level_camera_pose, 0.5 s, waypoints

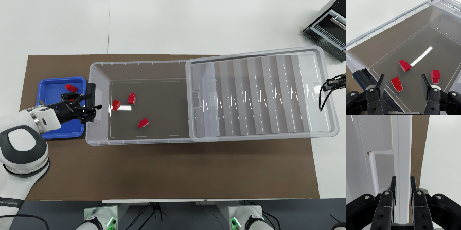R 638 619 217, 12 99 0, 99 -12 4, 21. L -316 651 169, 56 67 49, 71 -8 -70, 66. Camera 879, 1 99 17, 100 -1 0
R660655304512599500599488504021 L421663292556567549571492430066

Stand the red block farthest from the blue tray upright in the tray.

R660655304512599500599488505000 L461700277546586523562487423066
